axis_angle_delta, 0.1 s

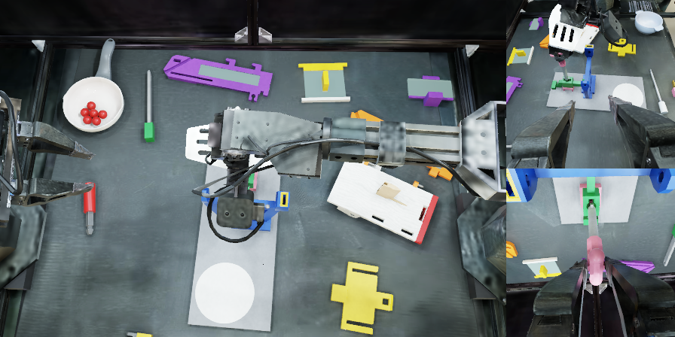R 117 4 172, 28 -1 -96, 5 100 1, 17. L 28 202 302, 8 -87 -49, -100 -9 0, 34. Camera -173 -23 868, 35 2 -94, 2 -100 -1

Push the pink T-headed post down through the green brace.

right position: 0.0 0.0 -0.9; rotation: -0.37 -0.10 0.92 0.1; gripper: 0.0
left gripper: 3.4
